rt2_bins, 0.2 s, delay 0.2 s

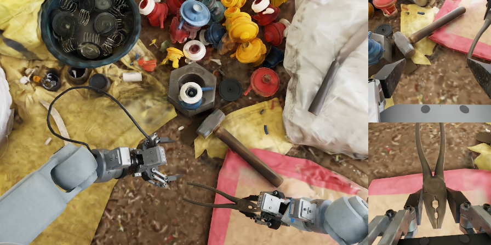R 234 -91 89, 1 66 -75, 100 0 0, 33. L 305 106 148, 36 -67 -65, -90 -43 -5, 87. Camera 115 43 1222, 26 6 -96, 23 -97 0

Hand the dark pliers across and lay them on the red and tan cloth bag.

0 119 108 126 128 129 127 255 139 147 132 118 124 148 35
